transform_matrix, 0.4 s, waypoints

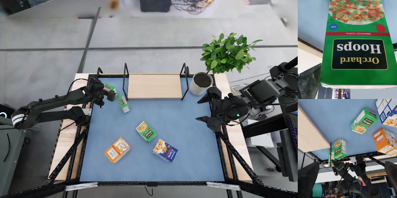R -46 -213 342, 12 61 -78, -96 26 5, 80. L 195 292 104, 64 -32 -70, 44 90 -1, 79. Camera -252 15 920, 41 0 -91, 0 -100 0
right matrix: -0.237 -0.964 0.122 -0.046 -0.749 0.261 0.609 -0.213 -0.619 0.053 -0.784 0.342; gripper: 0.080
left matrix: -0.630 0.441 0.639 0.195 0.302 0.897 -0.322 0.292 -0.716 -0.010 -0.698 0.104; gripper: 0.079

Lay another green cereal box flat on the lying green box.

right matrix: -0.238 -0.964 0.121 -0.046 -0.748 0.261 0.610 -0.213 -0.620 0.055 -0.783 0.342
left matrix: -0.628 0.449 0.636 0.198 0.307 0.894 -0.327 0.291 -0.715 -0.010 -0.699 0.100; gripper: 0.068
